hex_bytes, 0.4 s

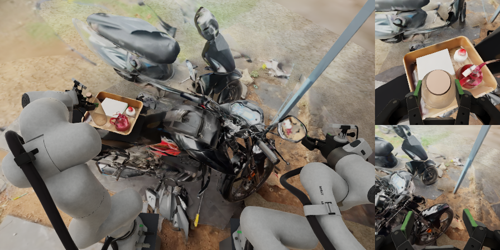R 544 751 444, 4 53 84, 100 -4 -3, 91. L -496 892 720, 34 73 60, 83 6 -56, 61. Camera 1950, 1 84 54, 100 -2 0

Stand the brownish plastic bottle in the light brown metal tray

8008008008008008000008068038017FD8187FB000
